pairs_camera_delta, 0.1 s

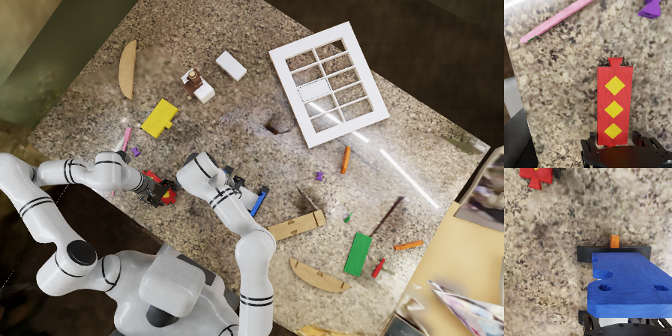R -45 78 1085, 22 24 95, 47 -88 11, 57. L -278 90 1138, 19 27 94, 66 -75 9, 61. Camera 1163, 1 -11 -99

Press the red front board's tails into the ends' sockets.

R: position x=+0 y=+0 z=+0 grip=-1 | L: position x=+1 y=+2 z=+6 rotation rx=-0.1 ry=+0.0 rz=-0.1 grip=+1
